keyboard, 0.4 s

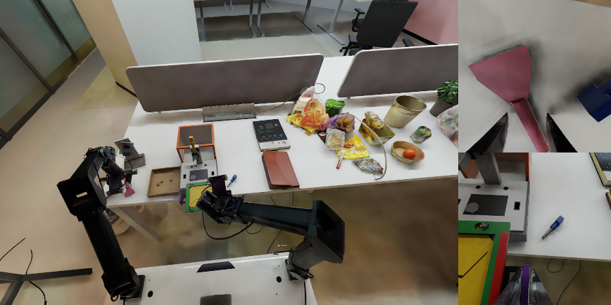R -57 697 364, -9 64 76, 99 -1 12, 6. L -558 813 485, 0 100 1, -97 0 -24, 39. Camera 831, -3 77 64, 100 3 0

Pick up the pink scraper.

R> x6
